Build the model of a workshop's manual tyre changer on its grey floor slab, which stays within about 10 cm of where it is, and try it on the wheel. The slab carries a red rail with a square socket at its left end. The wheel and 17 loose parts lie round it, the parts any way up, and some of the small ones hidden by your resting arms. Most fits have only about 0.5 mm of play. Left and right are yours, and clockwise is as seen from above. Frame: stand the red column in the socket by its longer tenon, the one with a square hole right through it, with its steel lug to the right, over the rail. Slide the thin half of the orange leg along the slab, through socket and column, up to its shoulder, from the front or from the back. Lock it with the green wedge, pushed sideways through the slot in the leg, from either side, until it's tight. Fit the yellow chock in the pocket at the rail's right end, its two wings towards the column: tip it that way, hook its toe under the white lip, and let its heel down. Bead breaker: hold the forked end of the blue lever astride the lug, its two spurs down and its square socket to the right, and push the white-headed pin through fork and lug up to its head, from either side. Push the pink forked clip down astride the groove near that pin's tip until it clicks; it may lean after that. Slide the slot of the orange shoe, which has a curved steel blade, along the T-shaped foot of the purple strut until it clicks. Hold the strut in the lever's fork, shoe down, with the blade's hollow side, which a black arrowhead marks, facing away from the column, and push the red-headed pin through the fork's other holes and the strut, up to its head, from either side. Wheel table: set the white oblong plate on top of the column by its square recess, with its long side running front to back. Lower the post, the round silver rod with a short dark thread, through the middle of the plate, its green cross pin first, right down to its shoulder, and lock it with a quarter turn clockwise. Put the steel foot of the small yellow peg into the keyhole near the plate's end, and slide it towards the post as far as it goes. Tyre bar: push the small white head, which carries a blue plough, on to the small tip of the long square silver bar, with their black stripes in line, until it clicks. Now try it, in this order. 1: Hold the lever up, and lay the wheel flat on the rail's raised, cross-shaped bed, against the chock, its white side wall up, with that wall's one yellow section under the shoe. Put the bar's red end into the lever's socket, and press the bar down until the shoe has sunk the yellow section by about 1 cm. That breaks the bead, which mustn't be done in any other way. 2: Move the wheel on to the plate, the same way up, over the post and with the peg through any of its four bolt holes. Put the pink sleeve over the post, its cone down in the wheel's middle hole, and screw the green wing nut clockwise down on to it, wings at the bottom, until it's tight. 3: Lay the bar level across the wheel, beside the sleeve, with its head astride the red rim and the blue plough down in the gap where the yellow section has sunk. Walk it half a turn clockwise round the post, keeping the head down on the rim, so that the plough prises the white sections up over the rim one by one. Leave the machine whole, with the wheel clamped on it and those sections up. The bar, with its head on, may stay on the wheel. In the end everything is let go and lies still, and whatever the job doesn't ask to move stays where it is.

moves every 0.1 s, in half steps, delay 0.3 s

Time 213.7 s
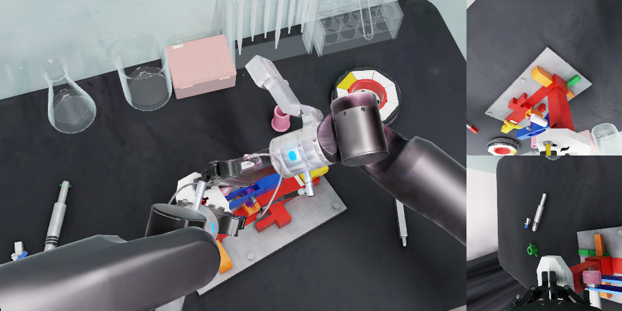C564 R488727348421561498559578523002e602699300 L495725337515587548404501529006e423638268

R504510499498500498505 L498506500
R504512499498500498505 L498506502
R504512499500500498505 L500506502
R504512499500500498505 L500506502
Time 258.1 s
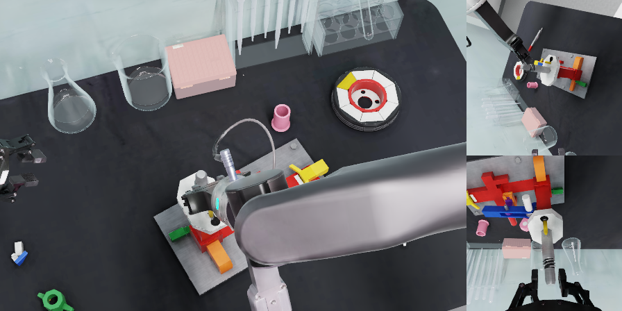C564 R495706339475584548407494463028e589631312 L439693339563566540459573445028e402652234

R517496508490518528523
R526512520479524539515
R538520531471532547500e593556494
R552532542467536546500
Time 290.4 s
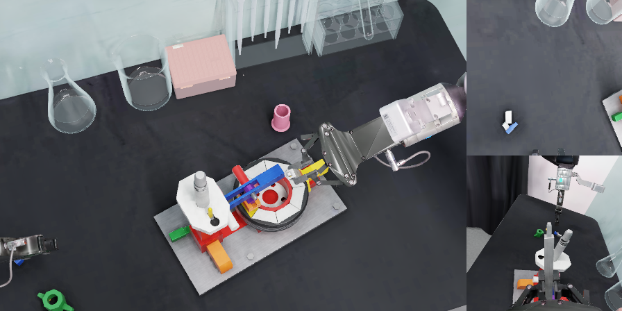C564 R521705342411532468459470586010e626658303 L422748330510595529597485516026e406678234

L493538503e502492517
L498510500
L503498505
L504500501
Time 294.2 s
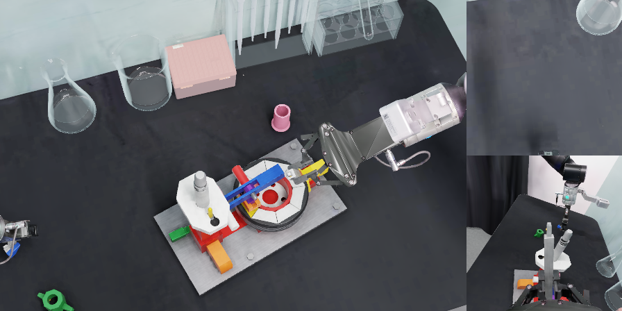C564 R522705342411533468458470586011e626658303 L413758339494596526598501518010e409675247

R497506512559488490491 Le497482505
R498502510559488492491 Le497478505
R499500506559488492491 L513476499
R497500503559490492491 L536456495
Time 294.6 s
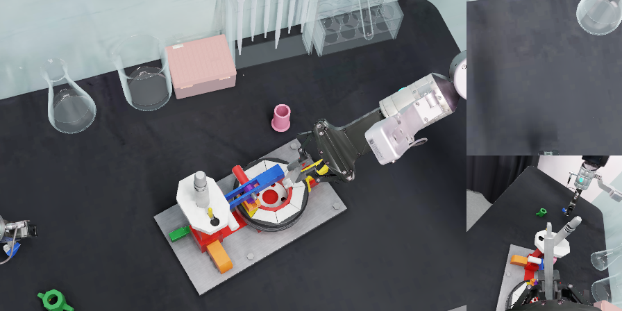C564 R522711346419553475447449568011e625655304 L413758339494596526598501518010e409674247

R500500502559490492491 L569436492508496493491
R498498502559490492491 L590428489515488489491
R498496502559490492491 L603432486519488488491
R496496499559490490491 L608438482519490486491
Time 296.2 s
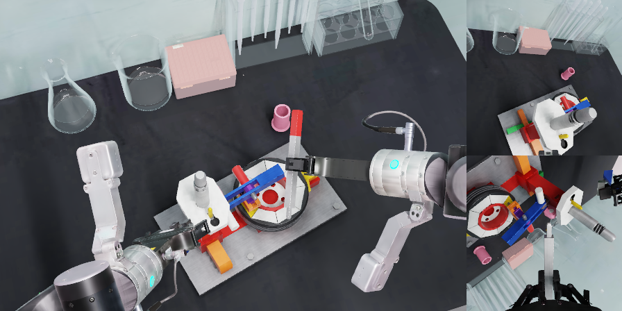C564 R522712349430562536429434476011e638654292 L491721329536570561589455498010e407676240

L594516500503534478491
L566514514499518487491
L539508508497510493491e521518525
L515508499e509510508
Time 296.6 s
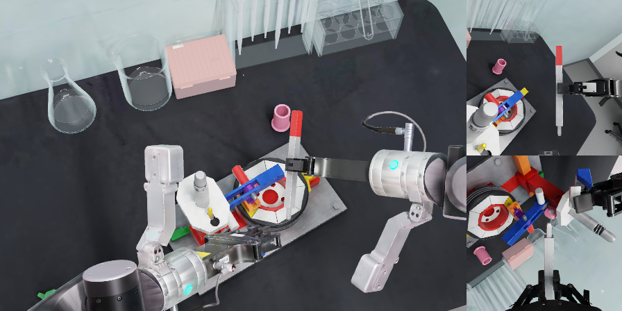C564 R522713349430562536429434476011e638654292 L515720328567555550573441467010e410682244

L505508497
L505508495
L506508493
L506508493
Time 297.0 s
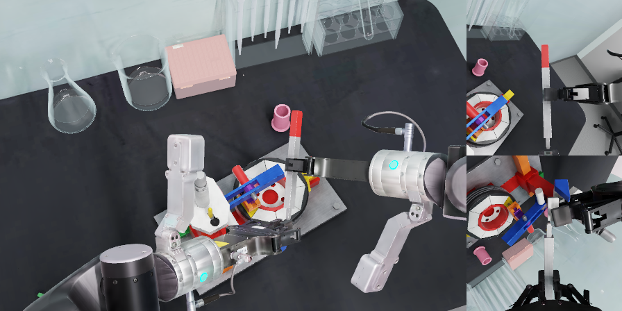C564 R522713349430562536429434476011e638654292 L519720330570553548570439465010e413685247

L505504497
hold
hold
hold
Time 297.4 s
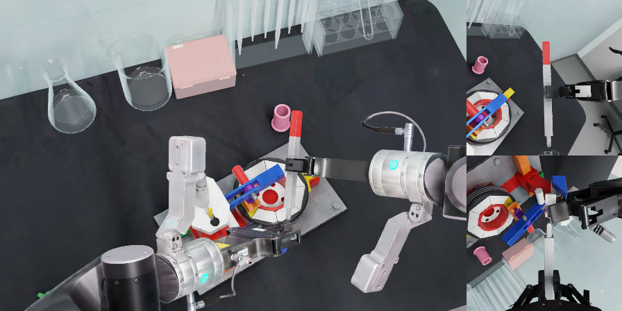C564 R522713349430562536429434476011e638654292 L520721329570553547570438465010e413685247

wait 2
L500498502
L501496504
L501496506
L501496506
L499496506
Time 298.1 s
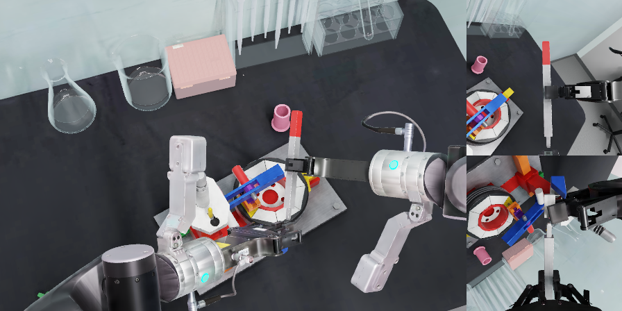C564 R522713349430562536429434476011e638654292 L520721330571553547570438465010e413684248

L499496506
L499498506
L499498504
L499498504
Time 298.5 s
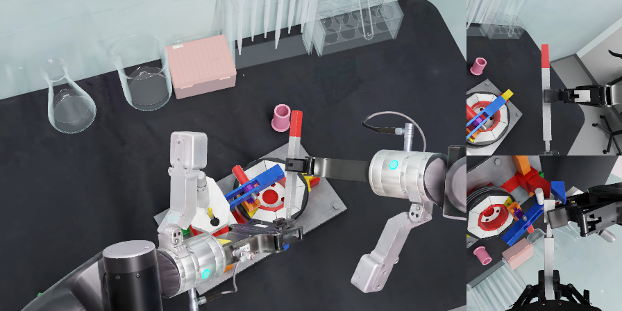C564 R522713349430562536429434476011e638654292 L520721331571553547570438465010e414684249

L499496506
L500496508
L499494512
L499492512
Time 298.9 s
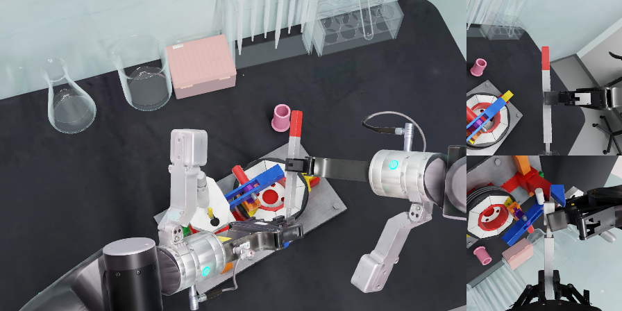C564 R522713349430562536429434476011e638654292 L520720331571553547570438465010e414684249

L499492514
L500494508
L499494506
L499494506
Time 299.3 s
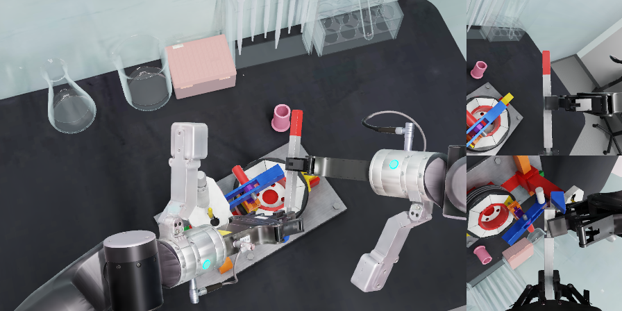C564 R522713350430562536429434476011e638654292 L520720333571554546570438465010e415684251

L498494508
L500492510
L500500500
L500500500500500500491
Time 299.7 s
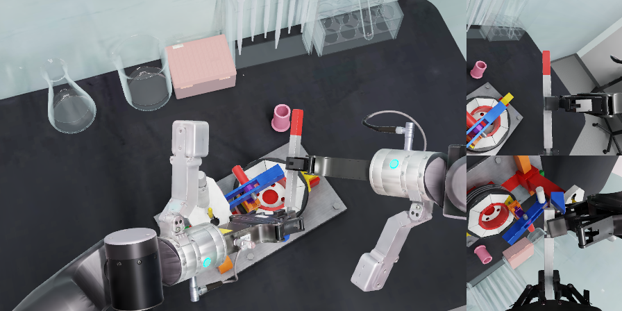C564 R522713350430562537429434476011e638654292 L521720333571554546570438465010e415684251

hold
hold
hold
hold
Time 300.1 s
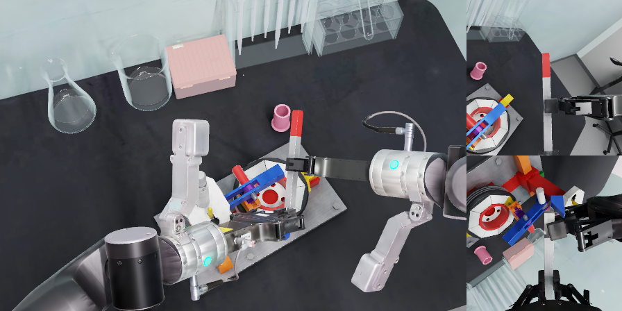C564 R522713349430562536429434476011e638654292 L521720334571554546570438465010e415684251

L500500502
L501498504
L501498504
L501498506
L501498506
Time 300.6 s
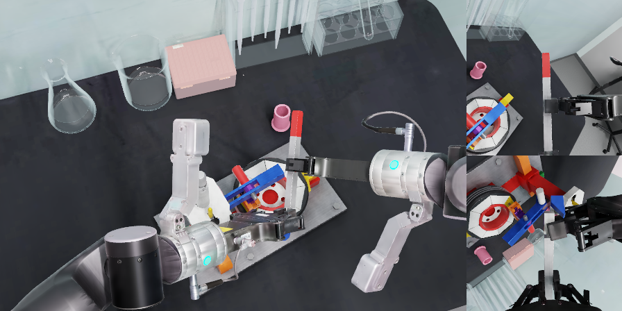C564 R522713350430562536429434476010e638654292 L521720334571554546570438465010e415684251

L499496506
L499496506
L500496508
L500496508
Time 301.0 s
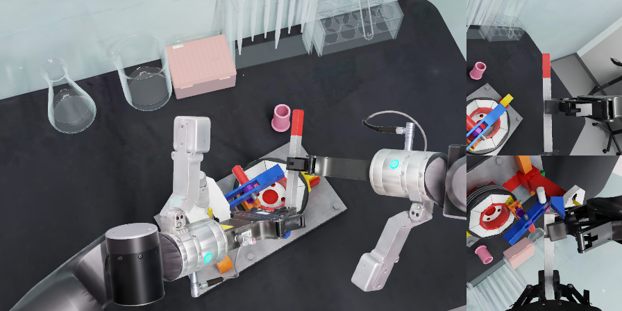C564 R522713350431562536429434476010e638654292 L521720334571554545570438465010e415684252

R497498495 L499496506
R497498495 L499496506
R497498495 L499496506
R497498495 L499496504
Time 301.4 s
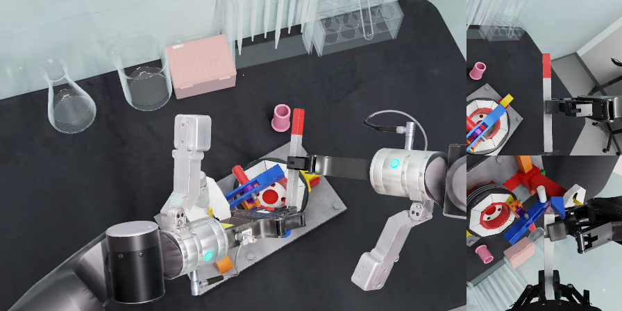C564 R523713350431562537428434476010e638654292 L521720335571554545570438465010e416684252

R497498495 L499496504
R497498495 L499496504
R497498495 L499496504
R497498495 L499496504
R497498495 L499496504
R497498495 L499498504
R497498495 L500500502500500500491
R497498495 L499498504
R497498495 L501498506
R497498495 L501498506
R495498495 L501496506
R495498493 L498496508
R495498493 L500496510
R495498493 L500496508
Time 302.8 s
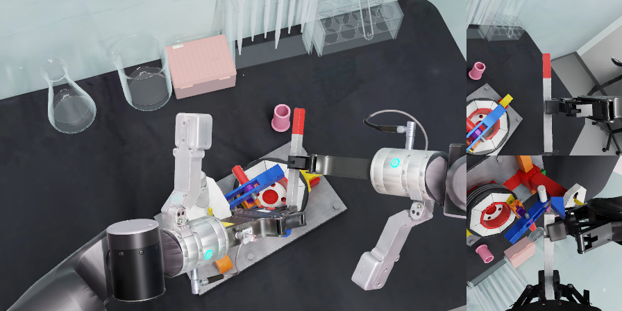C564 R523713350431562537428434476010e638654292 L521720335571554545570438465010e416684253

R493498492 L498494508
R493498492 L498494508
R494498490 L499496506
R494500490 L499496506
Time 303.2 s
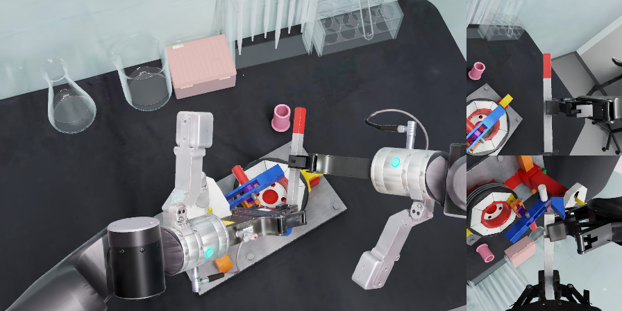C564 R523713351431562537428434476010e638654292 L521719335571555544570438465010e416684253

R494500490 L499496506
R494498490 L499496506
R494498490 L499496506
R494500490 L499496506
R494500490 L499496506
R494498490 L500498502
R494498490 L500502498506500499491
R494500490 L500500500
R494500490 L500500502
R494498490 L499498504
R494498490 L499498504
R494498490 L501498506
R494498490 L500496508
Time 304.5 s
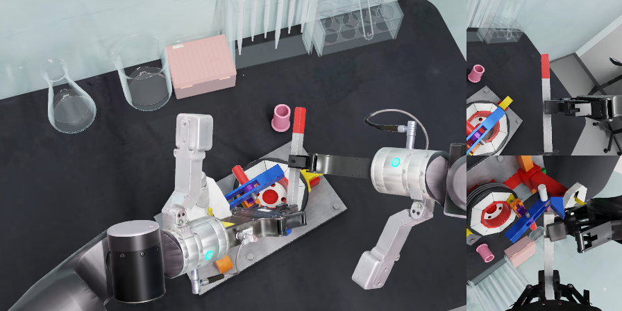C564 R523713351431562537428434476010e638654292 L521720335571553546570438463010e416684253

R494498490 L500496508
R492498490 L500494510
R492498490 L498494510
R492498490 L498494508
R492498488 L498496508
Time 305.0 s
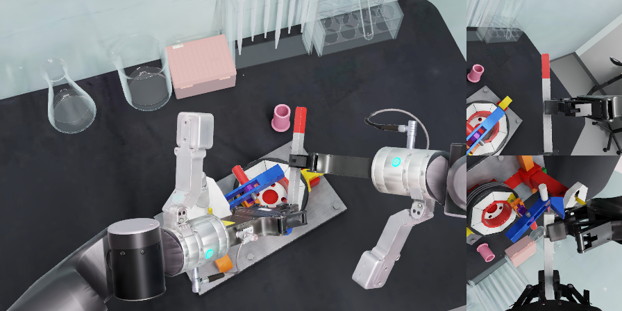C564 R523713351431562538428435477010e638654292 L522720336571554545569438463010e416684253

R490500488 L498496508
R490500488 L498496508
R492500488 L498496508
R492500488 L498496508
R490500488 L499496506
R490500488 L499496506
R490500488 L499496506
R490500488 L499498504
R490500488 L500500500500500500491
R490500488 L500500502
R490500488 L501498504
R492498488 L501496506
R492498488 L500496508
R490498488 L500496508
R490498488 L500494510
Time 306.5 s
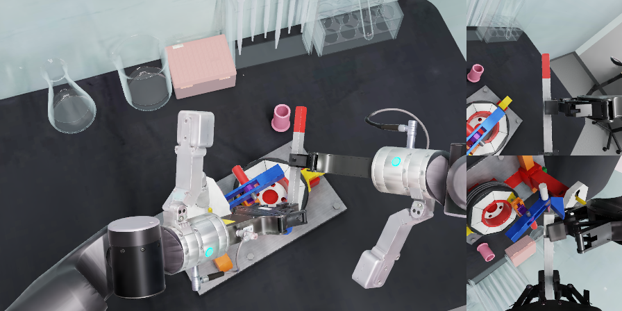C564 R523713351431562538428435477010e638654292 L522720336572554544569438463010e416684254

R490498488 L500494510
R491498486 L500494508
R489498485 L498494508
R489498485 L498494508
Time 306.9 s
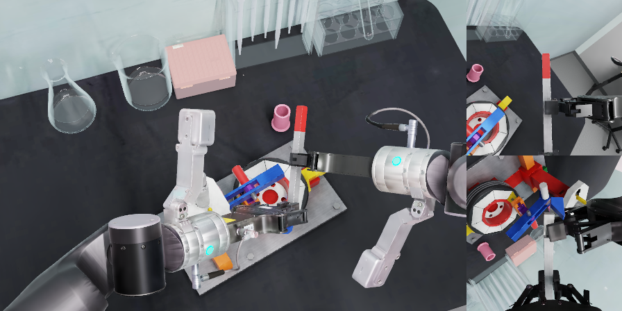C564 R524713352431562538428435477011e638654292 L522720336572554544569438463010e417684254

R489498485 L498496508
R489498485 L498496508
R489500485 L498496508
R489500485 L499496506
R489498485 L499496506
R489498485 L498496508
R489500485 L499496504
R489500485 L500498502
R489498485 L500500500
R489498485 L500502500504498499491
R491500486 L500500500
R491500486 L500500502
R491498486 L499498504
R491498486 L501498504
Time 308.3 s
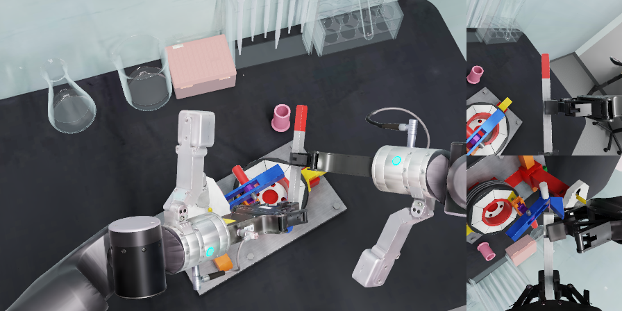C564 R523713352431562538428435477011e638654292 L522720336572553545569439462010e417684254

R491498486 L501496506
R491498486 L500496508
R489498485 L500496508
R489498485 L500494510
R489498485 L500494510
R489498485 L500494510
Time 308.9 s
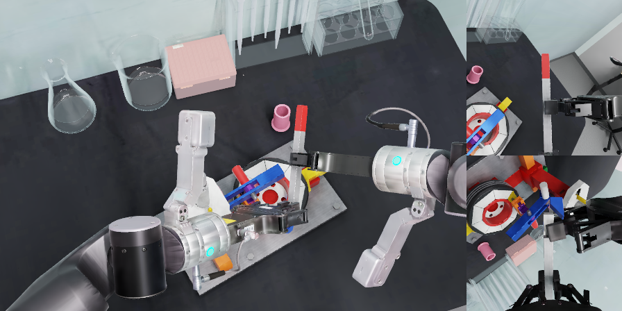C564 R524713352432562538428435477011e638654292 L522720336572553545569438462010e417684254

R487498483 L500494508
R487498483 L498494508
R487498483 L498494508
R487498483 L498494508
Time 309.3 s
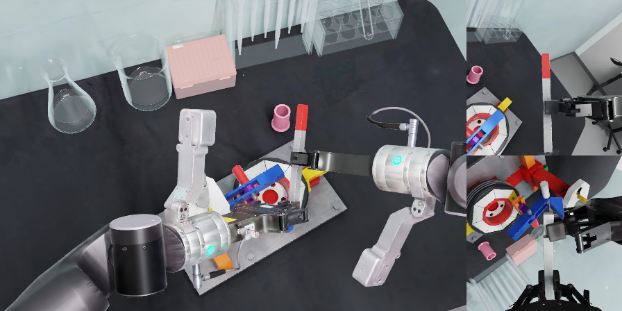C564 R524713352432562538428435477011e638654292 L522720337572553545569438462010e417684254

R487498483 L498494508
R487498483 L498494508
R487498483 L498494508
R487498483 L498494508
R487498483 L499498504
R487498483 L500500502500500500491
R487498483
R487498483 L499498504
R487498483 L501498506
R489498483 L500496508
R487498483 L500496510
R487498483 L500494510
R487498483498496502491 L500494510
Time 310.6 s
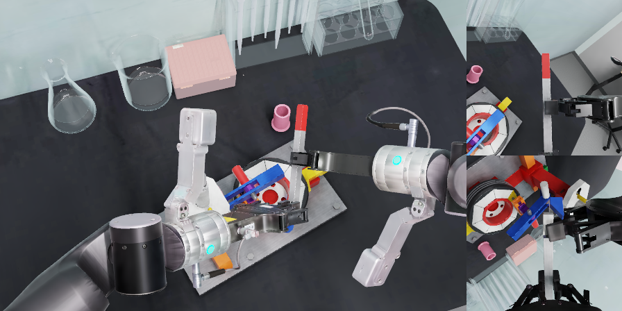C564 R524713352432562538428435477011e638654292 L522720337572554544569438462010e417684254

R487498483498494502491 L500494510
R488498481498494502491 L500494508
R488500481498494502491 L498494508
R486500481498494502491 L498494508
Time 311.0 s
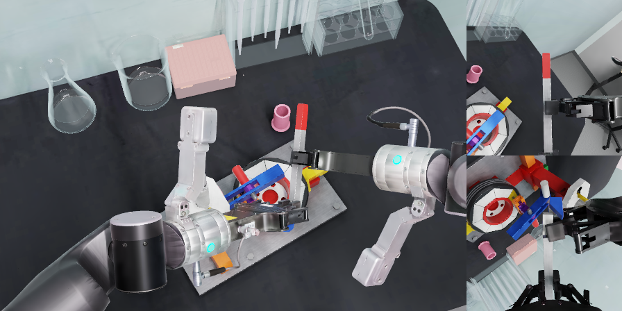C564 R524713352432562539428435477011e638654292 L522720337572554544569438462010e417684254

R486500481498494502491 L498494508
R488500481498494502491 L498494508
R488500481498494502491 L498494508
R486500481498494502491 L498494508
R488500481498494502491 L498494508
R488500481498494502491 L499496506
R488500481498494502491 L499498504504496499491
R488500481498494502491 L500500500505496497491
R488500481498494502491 L500500498505496497491
R487498483497496503491 L500500502
R487498483 L499498504
R487498483 L499496506
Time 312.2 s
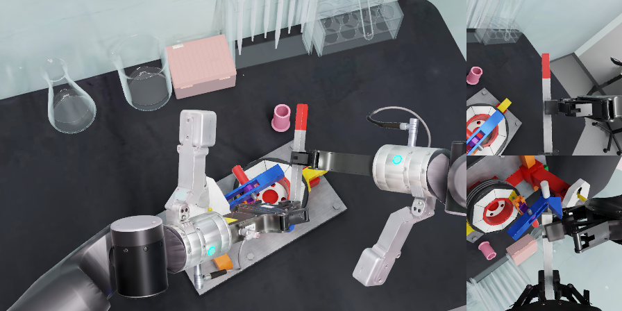C564 R524713352432562538428435477011e638654292 L522720337572552546569438462010e417685254

R487498483 L501496506
R487498483 L500496508
R487498483498494502491 L500496508
R488498481498494502491 L500494508
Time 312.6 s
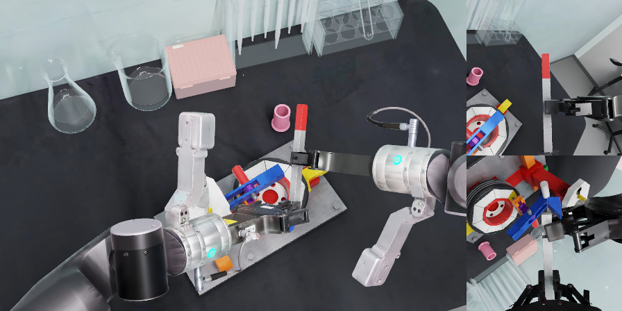C564 R524713352432562538428435477011e638654292 L522720337572552546569438462010e417685253

R488498481498494502491 L500494510
R488498481498494502491 L500494510
R486498481498494502491 L500494510
R486498481498494502491 L498494510
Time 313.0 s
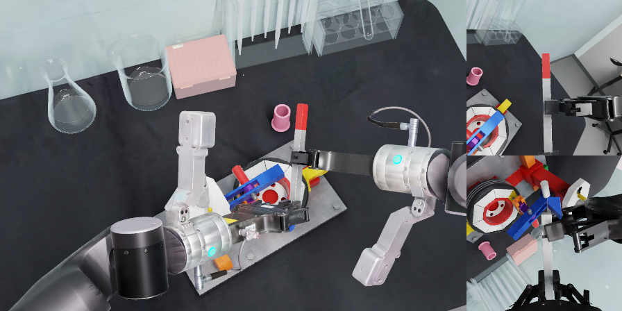C564 R524713352432562539428435477011e638654292 L522720337572552546569438462010e417685254

R486498481498494502491 L498494510
R486498481498494502491 L498494508
R486500481498494502490 L498494508
R486500481498494502491 L498494508
R486500481498494502491 L498494508
R486500481498494502491 L498494508
R486500481498494502491 L498494508
R489498485 L499496504500500500491
R492498490498498502490 L500500500
R494498490
R497498495
R500498500500500500490
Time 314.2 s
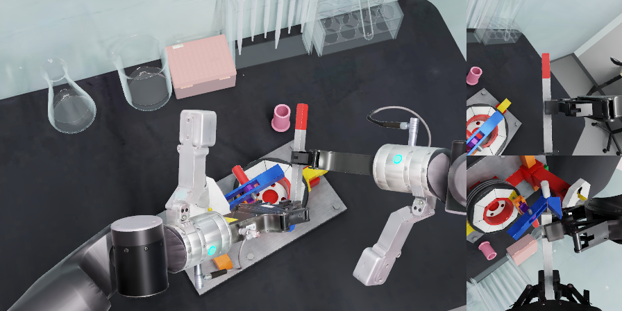C564 R524713352432562538428435478011e638654292 L523720337572553545569438462010e417685254

hold
hold
hold
hold
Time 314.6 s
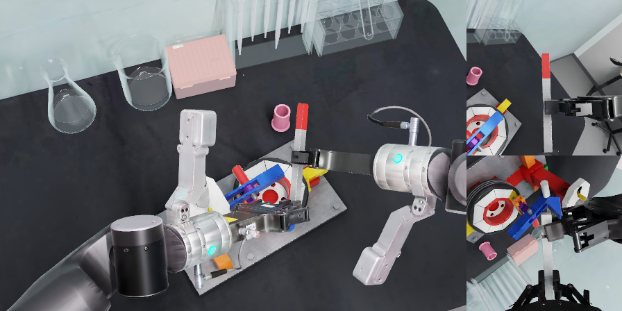C564 R524713352432562538428435478011e637653293 L523720337572552545569438462010e417685253

hold
R496500501495496493490 L500500498495496493491
R493504503491490486490 L501502496491492484491
R487502505488486479490 L500500498487486477491
R486504507485484474490 L500498500483482474491
R482504506484482470490 L498496502484482472491
R482506506484482470490 L498498502484482470491
R482506506484482470490 L498498502482480468491
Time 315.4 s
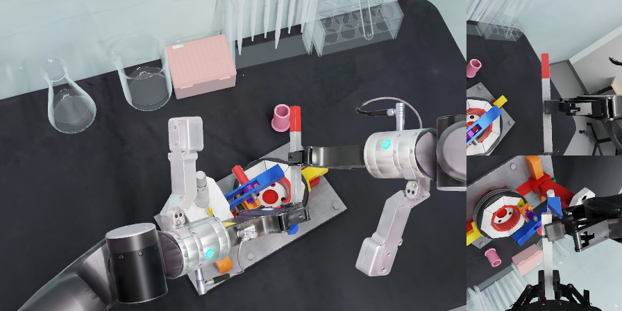C564 R523715352439575525421444477011e631650298 L523720336575546547561425474010e417688251

R485510505484482470490 L500500500482480468491
R485510505484482470490 L498500502484482472491
R485510503484482472490 L498498500484484472491
R487508503489486477490 L498498502485486476491
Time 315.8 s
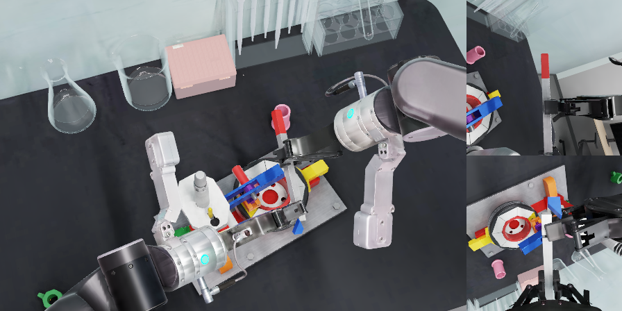C564 R520717352456589507413459472011e616645307 L524720336578534552544411492010e417692246

R489508504490490481490 L498500502488486481491e514532474
R493502505494494490490 L498500502494492489491e512526480
R497500503
hold
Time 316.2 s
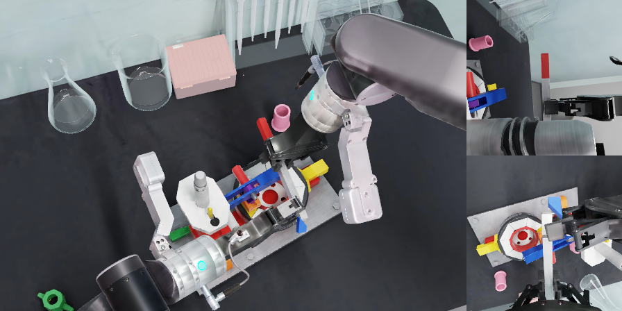C564 R518719352472596493410472466011e602642313 L524719336578527557529404506010e418696242

hold
hold
hold
L500500498500500500514
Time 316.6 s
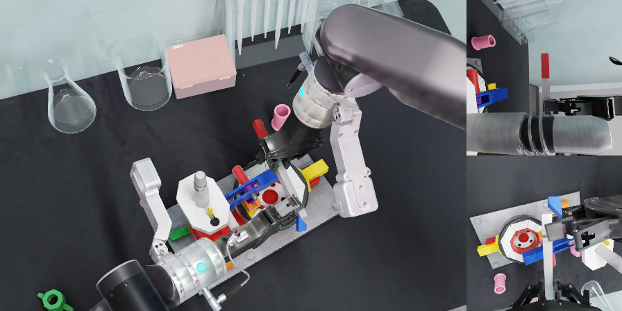C564 R517719352474596492410473465011e598641313 L523719337578525558526404507010e419698240

L500500498500500500507
L500500498500500502505
R503500505
R503500505
R503500505
hold
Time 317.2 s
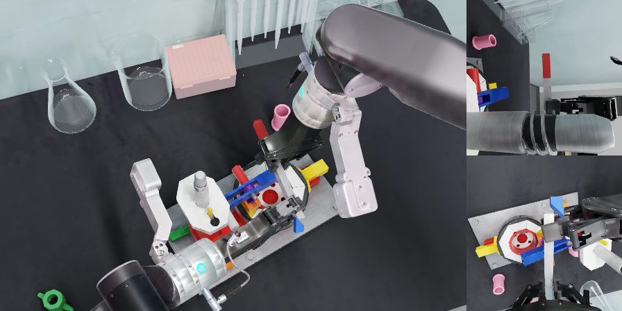C564 R517719352473596492410472465010e598641313 L524719336578526558527404507018e419698240

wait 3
L500500498496510499500
L502500498493518496500
L499500504492520498500
L502498502492520498500e515508517
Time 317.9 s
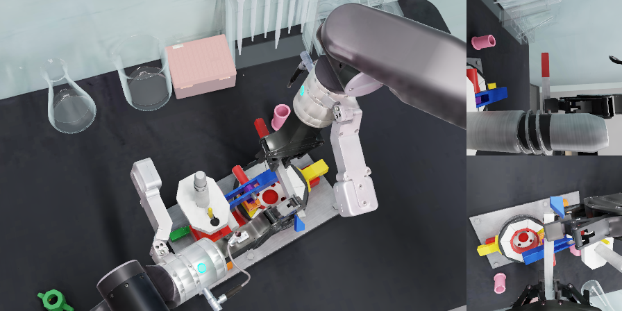C564 R517719352473596492410472465011e598641313 L524719336580526555527404507018e419698241

L502498502492520498500e519512518
L502498502491520496500
L500498502497510497483
L499498506500502500483
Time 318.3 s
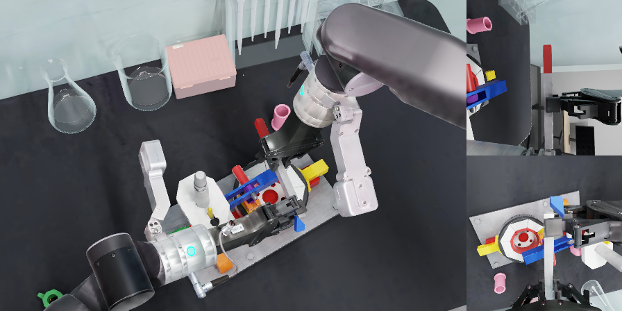C564 R517719352473596492410472465011e598641313 L524719335586528542527404509018e420697244

L502500500500500500491
L502500500500500500491
L502500500500500498491
hold
